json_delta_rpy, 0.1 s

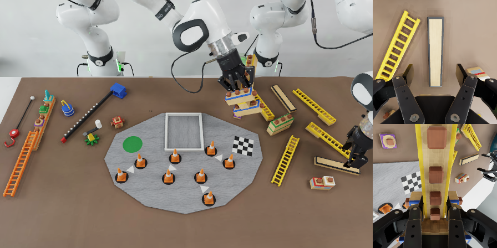R 421 202 198, 45 48 -75, 23 75 62, 32. L 607 563 72, 0 0 -100, 95 -30 0, 72. Camera 1055 -45 890, -59 4 -81, 3 100 3

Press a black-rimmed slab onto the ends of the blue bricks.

{"right": {"grip": 0.00}, "left": {"position": {"x": 1.7, "y": 0.2, "z": 0.6}}}
